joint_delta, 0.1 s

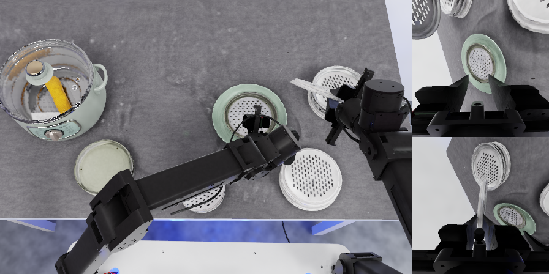R joints 2 74 53 -18 -7 111, 380 -270 186, 77 14 -62, -63 34 -70, 9. L joints -61 126 100 -35 -35 45, 341 -101 79, 70 -6 -71, -71 8 -70, 45. Camera -1 -3 884, 37 2 -93, 0 -100 -2

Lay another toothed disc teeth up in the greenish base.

R500500500500500500491 L500497501492502498501
